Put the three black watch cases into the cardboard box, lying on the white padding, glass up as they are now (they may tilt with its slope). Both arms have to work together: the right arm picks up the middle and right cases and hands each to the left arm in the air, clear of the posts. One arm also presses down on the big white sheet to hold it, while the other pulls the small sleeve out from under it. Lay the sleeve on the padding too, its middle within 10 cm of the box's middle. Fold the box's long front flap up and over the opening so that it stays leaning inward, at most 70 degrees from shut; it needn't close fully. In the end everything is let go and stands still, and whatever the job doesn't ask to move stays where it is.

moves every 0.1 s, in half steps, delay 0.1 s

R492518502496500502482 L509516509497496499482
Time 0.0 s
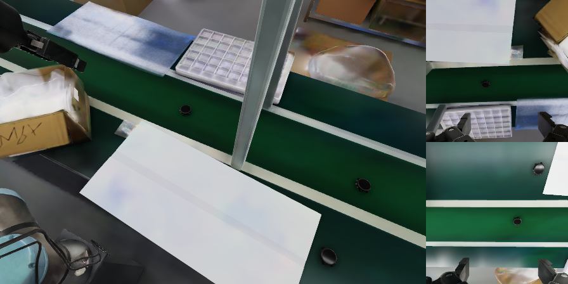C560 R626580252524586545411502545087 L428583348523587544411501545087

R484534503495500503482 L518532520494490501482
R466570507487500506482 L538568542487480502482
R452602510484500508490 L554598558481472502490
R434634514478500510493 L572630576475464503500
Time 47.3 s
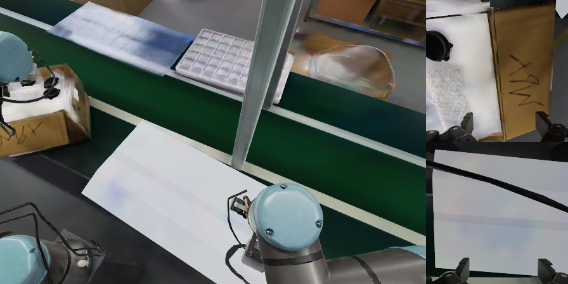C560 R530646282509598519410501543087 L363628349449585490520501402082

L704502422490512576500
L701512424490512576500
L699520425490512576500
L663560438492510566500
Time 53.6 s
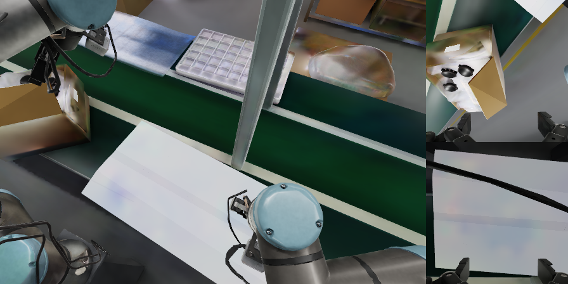C560 R530646282509598519410501543087 L398598357428569493510500401087

hold
hold
hold
hold
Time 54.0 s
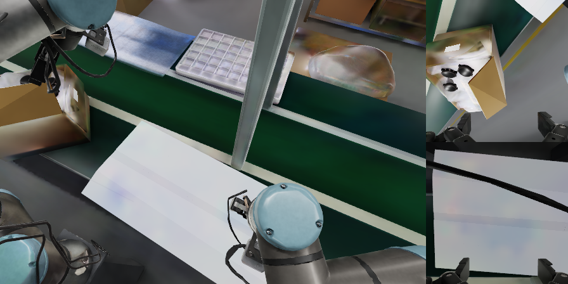C560 R530646282509598519410501543087 L398598357428569493510500401087

done
